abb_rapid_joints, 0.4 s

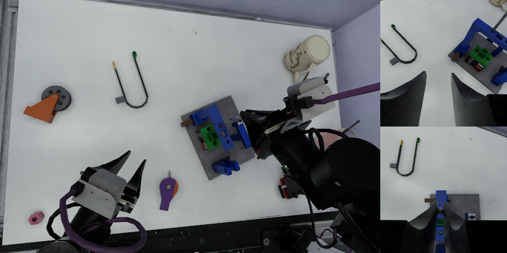R joints 45 97 105 -40 18 12, 367 -9 314, 80 35 -49, 39 -92 -1, 7. L joints -7 45 40 -8 22 -6, 285 204 249, 85 -48 -20, -45 -87 19, 32. Camera 297 199 700, 12 -23 -97, -2 -97 23
T_ROB_R: MoveAbsJ [44.6,96.9,105.1,-39.6,18.5,11.5], vmax, fine, tool0;
T_ROB_R: g_MoveTo 7.0;
T_ROB_L: MoveAbsJ [-7.3,44.6,39.9,-8.3,21.7,-6.4], vmax, fine, tool0;
T_ROB_L: g_MoveTo 32.3;

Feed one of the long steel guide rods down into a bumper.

T_ROB_R: MoveAbsJ [44.8,95.8,99.1,-34.9,18.5,11.3], vmax, fine, tool0;
T_ROB_R: g_MoveTo 0.0;
T_ROB_L: g_MoveTo 32.8;
